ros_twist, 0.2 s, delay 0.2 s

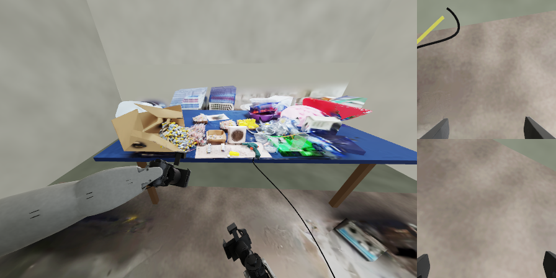R 444 -59 -243, 73 24 -63, 43 -89 15, 89. L 534 188 99, 61 -15 -78, -24 -97 0, 58. Base. Camera 148 61 520, 87 1 -48, 1 -100 0

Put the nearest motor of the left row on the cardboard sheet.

right_twist: {linear: {x: 0.000, y: 0.000, z: 0.000}, angular: {x: 0.00, y: 0.00, z: 0.00}}
right_gripper: {position: 0.089}
left_twist: {linear: {x: 0.000, y: 0.000, z: 0.000}, angular: {x: 0.00, y: 0.00, z: 0.00}}
left_gripper: {position: 0.058}
cmd_vel: {linear: {x: 0.043, y: -0.018}, angular: {z: 0.00}}
